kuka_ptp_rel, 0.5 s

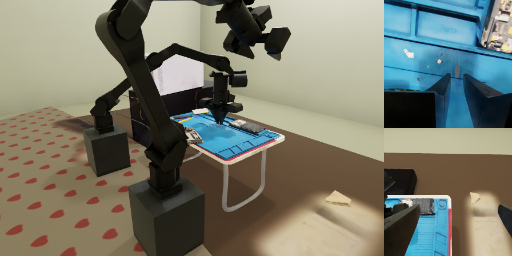R joints 1 68 74 -43 0 0, 352 -243 305, 79 2 -61, 3 -100 0, 86. L joints -32 143 125 -72 0 -43, 410 -7 26, 1 -1 -100, 20 -98 1, 14. Camera -229 -674 346, 56 75 -36, 80 -60 0

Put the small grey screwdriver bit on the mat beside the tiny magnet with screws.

R: GRIP(86.0)
L: PTP_REL {A1 2.80, A2 -15.28, A3 -12.13, A4 1.49, A5 -5.20, A6 3.20}
L: GRIP(21.9)
